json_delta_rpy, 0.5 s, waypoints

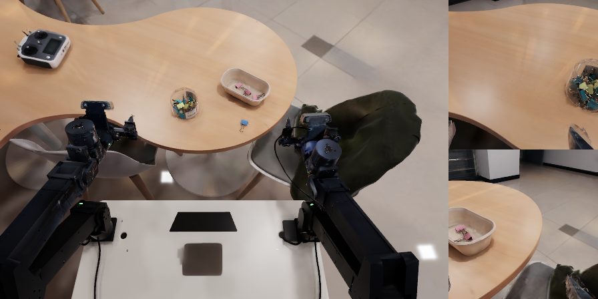R 291 -290 155, 99 4 -15, 4 -100 0, 87. L 294 272 156, 93 -8 -36, -9 -100 0, 87. Camera -186 -33 826, 49 -2 -87, 0 -100 3

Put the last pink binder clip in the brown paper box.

{"right": {"position": {"x": 0.1, "y": 0.0, "z": 0.2}, "grip": 1.00}, "left": {"position": {"x": -6.8, "y": 10.2, "z": 2.3}, "rotation": {"roll": -0.2, "pitch": -0.9, "yaw": 0.9}, "grip": 1.00}}
